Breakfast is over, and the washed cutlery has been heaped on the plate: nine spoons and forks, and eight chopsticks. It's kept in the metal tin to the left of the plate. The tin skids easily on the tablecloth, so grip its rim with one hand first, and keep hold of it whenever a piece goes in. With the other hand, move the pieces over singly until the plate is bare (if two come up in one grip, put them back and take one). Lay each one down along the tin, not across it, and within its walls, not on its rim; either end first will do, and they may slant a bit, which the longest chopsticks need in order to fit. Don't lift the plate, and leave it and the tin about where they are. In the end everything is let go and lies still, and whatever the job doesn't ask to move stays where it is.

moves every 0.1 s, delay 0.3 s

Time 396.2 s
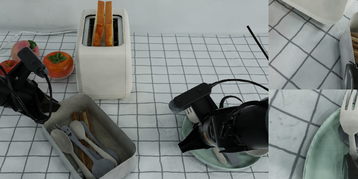C543 R537623348507578562587465534007 L455617358552575541562499422002

R501464499
R503450498
R507450494493498504493
R506465493491497506493
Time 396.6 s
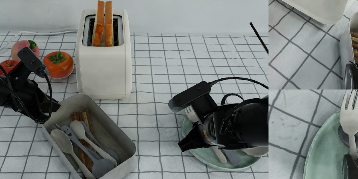C543 R536619348506578562587465535007 L455617358552575541562499422002

R507470489485493510493
R503479489488494509493
R504477486484490512493
R504476483479489516493
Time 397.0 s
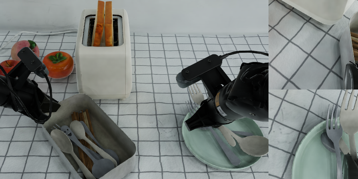C543 R538606348501583556588473538007 L455617358552575541562499422002

R502481486484490513493
R497487488491493509493
R496493493497497504493
R497495496
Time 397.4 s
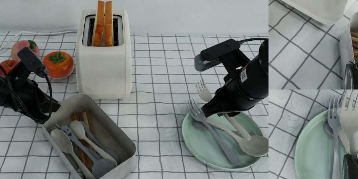C543 R541600345484591538587495549007 L455617358552575541562499422002

R496495497
R497495497
R497495497
R497495497
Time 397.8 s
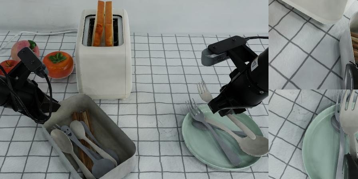C543 R541599343482592535586498551007 L455617358552575541562499422002

R497495497
R497495497
R497496498
R498497499
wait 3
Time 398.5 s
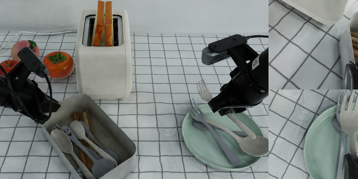C543 R540598343481592535586498551007 L455617358552575541562499422002

R486500500500498500494
R473501500
R452503499498497500493
R437508499496496500493
R428511498495495499493
